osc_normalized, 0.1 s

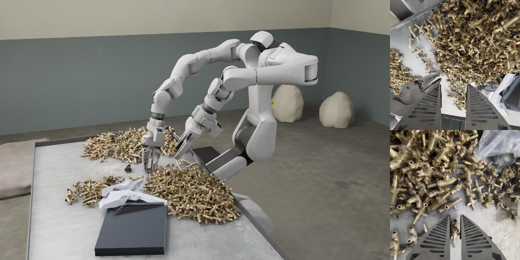R 608 105 25, 25 13 -96, 97 -5 24, 22. L 518 268 168, 41 -38 -83, 32 91 -25, 56. Camera 963 1684 804, -32 -88 -34, -94 35 0

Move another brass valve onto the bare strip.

[0.013, -0.005, -0.005, -0.006, -0.008, 0.007, 0.62, 0.000, 0.000, 0.000, 0.000, 0.000, 0.000, 0.06]
